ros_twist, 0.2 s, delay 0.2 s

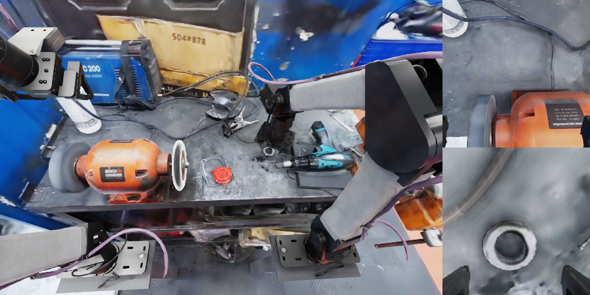R 312 -204 37, 11 -9 -99, -50 -86 2, 60. L 271 300 303, 45 -1 -89, -1 -100 1, 90. Camera -50 0 563, 57 -5 -82, -4 -100 3

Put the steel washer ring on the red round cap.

right_twist: {linear: {x: 0.007, y: -0.003, z: -0.040}, angular: {x: 0.00, y: 0.00, z: 0.00}}
right_gripper: {position: 0.060}
left_twist: {linear: {x: 0.000, y: 0.000, z: 0.000}, angular: {x: 0.00, y: 0.00, z: 0.00}}
left_gripper: {position: 0.090}
